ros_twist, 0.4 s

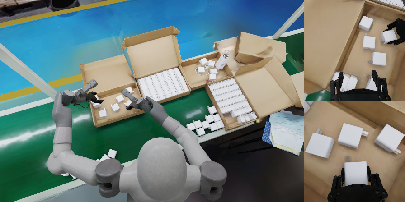R 500 215 23, 32 47 -82, 82 -57 0, 50. L 500 426 148, 41 -40 -82, -70 -71 0, 70. Camera 37 44 1219, 38 0 -92, 2 -100 1

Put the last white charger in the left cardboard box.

right_twist: {linear: {x: 0.000, y: 0.001, z: 0.002}, angular: {x: 0.00, y: 0.00, z: 0.00}}
right_gripper: {position: 0.007}
left_twist: {linear: {x: 0.000, y: 0.000, z: 0.000}, angular: {x: 0.00, y: 0.00, z: 0.00}}
left_gripper: {position: 0.070}
